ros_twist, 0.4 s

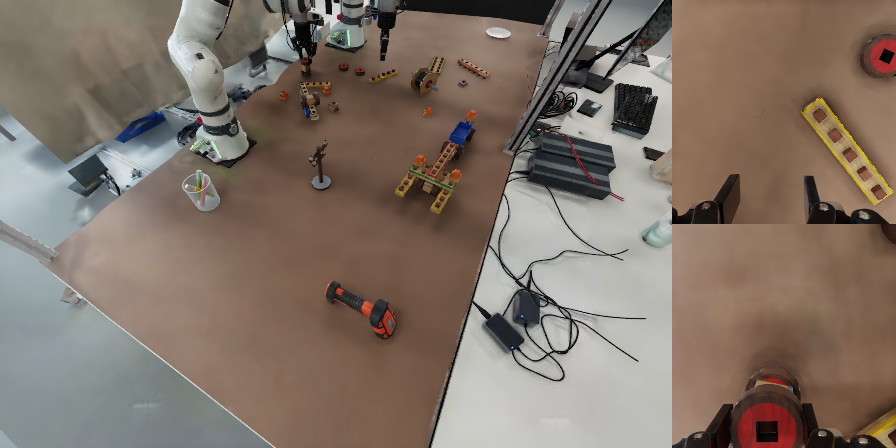R -44 107 78, 1 -1 -100, 100 -5 1, 52. L 333 181 152, 1 0 -100, -40 92 0, 48. Camera 821 -1087 765, -29 48 -83, 87 49 -2

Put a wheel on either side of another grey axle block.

right_twist: {linear: {x: 0.008, y: -0.013, z: 0.075}, angular: {x: 0.03, y: 0.06, z: -0.02}}
right_gripper: {position: 0.012}
left_twist: {linear: {x: 0.000, y: 0.000, z: 0.000}, angular: {x: 0.00, y: 0.00, z: 0.00}}
left_gripper: {position: 0.047}
